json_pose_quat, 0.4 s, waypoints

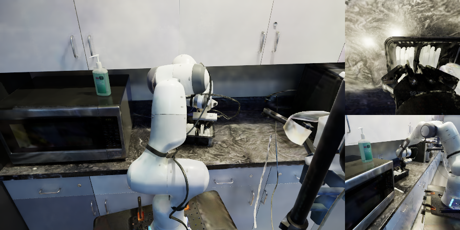R 539 -353 62, 3 -2 -100, 39 92 -1, 21. Camera -465 112 818, 83 -23 -50, -26 -96 0
{"arm": {"position": [0.539, -0.353, 0.062], "rotation": [0.015, 0.197, 0.980, -0.008], "gripper": 0.021}}

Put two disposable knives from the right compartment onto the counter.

{"arm": {"position": [0.540, -0.352, 0.055], "rotation": [0.016, 0.197, 0.980, -0.006], "gripper": 0.022}}
